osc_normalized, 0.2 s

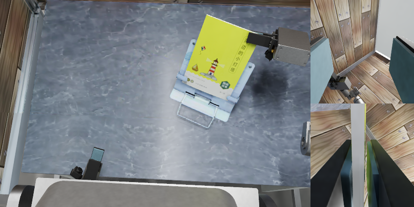R 533 -270 229, 28 95 -13, -76 31 57, 7. L 169 154 177, 71 -28 65, -68 -3 73, 46. Camera 62 -11 957, 33 2 -94, 5 -100 0

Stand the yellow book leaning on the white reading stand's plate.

[-0.014, 0.007, -0.032, 0.000, 0.000, 0.000, 1.00, 0.000, 0.000, 0.000, 0.000, 0.000, 0.000, -0.11]
